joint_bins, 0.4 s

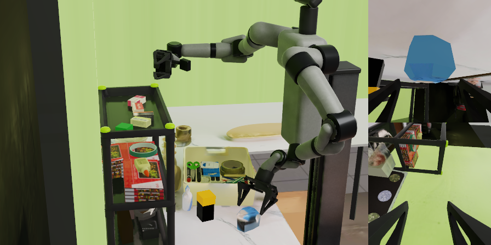R joints -10 64 6 -93 -32 -72 -1, 470 -259 430, 43 90 -11, 0 12 99, 58. L joints -3 64 -83 -121 -124 42 -78, 224 196 66, 51 39 -76, -63 78 -2, 87. Camera 753 1793 1003, -17 -92 -35, -98 19 0

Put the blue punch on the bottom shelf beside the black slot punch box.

128 128 128 128 128 128 128 167 120 117 120 146 138 136 134 251
